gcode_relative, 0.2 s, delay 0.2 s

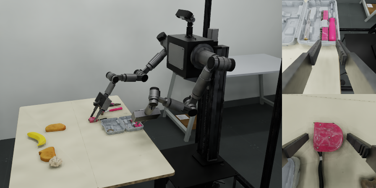R 621 -170 23, 55 6 -83, 9 -100 -1, 75. L 370 99 63, -1 -71 -71, -100 1 1, 28. Camera 939 1679 872, -32 -88 -34, -94 34 0

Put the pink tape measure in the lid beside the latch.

T1 G91 G1 X0.0 Y0.0 Z0.0 A0.0 B0.0 C0.0 S42.9
